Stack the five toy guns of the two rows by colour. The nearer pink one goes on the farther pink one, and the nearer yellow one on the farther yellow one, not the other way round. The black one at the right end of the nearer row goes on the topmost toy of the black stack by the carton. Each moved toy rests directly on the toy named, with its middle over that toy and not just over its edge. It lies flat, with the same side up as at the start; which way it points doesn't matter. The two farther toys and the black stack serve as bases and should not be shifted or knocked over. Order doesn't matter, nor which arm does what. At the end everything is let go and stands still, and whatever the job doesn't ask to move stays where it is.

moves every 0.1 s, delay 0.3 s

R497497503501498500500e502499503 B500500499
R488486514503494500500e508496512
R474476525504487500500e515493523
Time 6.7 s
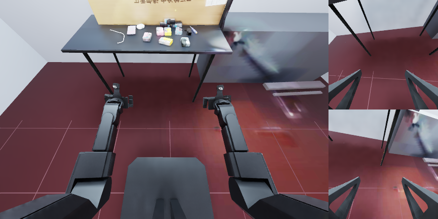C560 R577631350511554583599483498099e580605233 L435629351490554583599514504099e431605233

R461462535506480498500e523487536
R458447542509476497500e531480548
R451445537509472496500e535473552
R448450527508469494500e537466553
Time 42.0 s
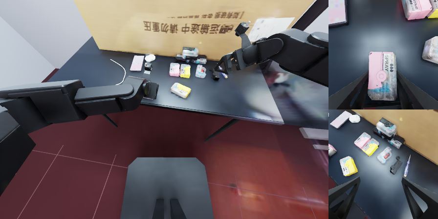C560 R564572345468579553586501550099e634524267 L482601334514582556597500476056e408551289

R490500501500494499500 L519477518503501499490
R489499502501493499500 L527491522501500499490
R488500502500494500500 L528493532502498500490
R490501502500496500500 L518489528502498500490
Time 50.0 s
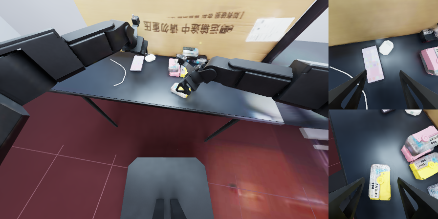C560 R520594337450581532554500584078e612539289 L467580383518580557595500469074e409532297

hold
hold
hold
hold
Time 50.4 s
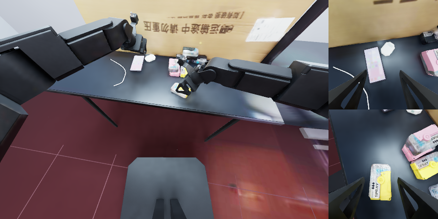C560 R520595337450581531554500584078e612539289 L466579384518580558595500470074e409531297

hold
R500505499
R500509499
R501512498
R501508499
R501506500500501500500
R500506500
R500508499
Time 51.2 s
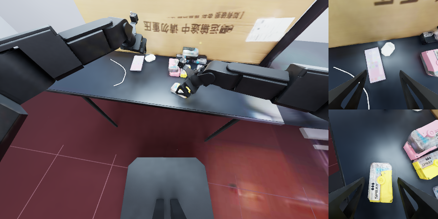C560 R520598336450581532554500584078e612541288 L466579384518579558595500470074e409531297

R500509499
R500507500
R501504499
hold
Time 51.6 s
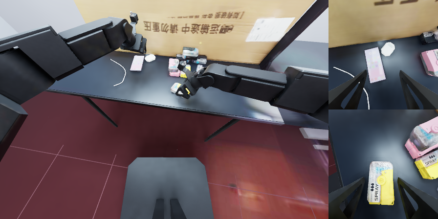C560 R520600336450580532554500584078e612542288 L466579384518579558595500470074e409531297

hold
hold
R500500500499500500465
R500500500499500500465
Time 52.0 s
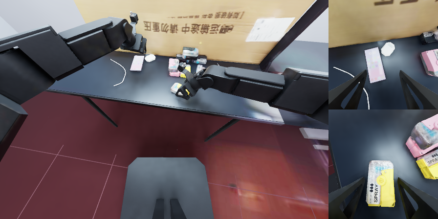C560 R520601336450580532555500584078e612543288 L466579384518579558595500470074e409531297

R500500501500500500479
R500500501500500500488
R500500501500501500488
R500500501500500500488
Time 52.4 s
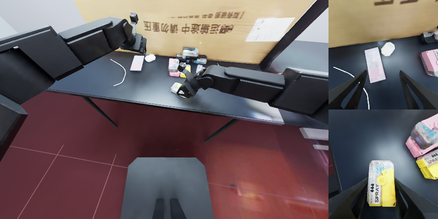C560 R520602336450580532555500584056e612543288 L466579384518579558595500470074e409531297

R499491500
R501481501
R500464501
R500450502
R501447517505508502490
R508457527505516501490
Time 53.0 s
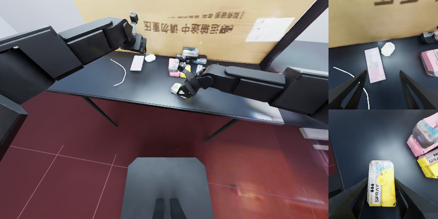C560 R520601334451582529554503584056e612542288 L466579384518579558595500470074e409531297

R508478524502517501490
R505486523502517501490
R501488524503517501490
R501490525503517502490
